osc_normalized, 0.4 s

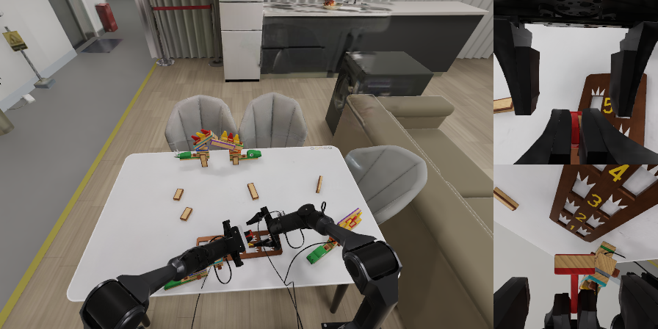R 315 -24 133, 5 81 -58, -83 -29 -47, 64. L 301 3 142, 52 -70 -49, -84 -29 -47, 5. Camera -68 23 907, 69 -3 -72, -5 -100 0

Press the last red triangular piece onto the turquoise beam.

[0.003, 0.030, -0.020, -0.010, -0.005, -0.015, -0.61, 0.000, 0.000, 0.000, 0.000, 0.000, 0.000, 1.00]
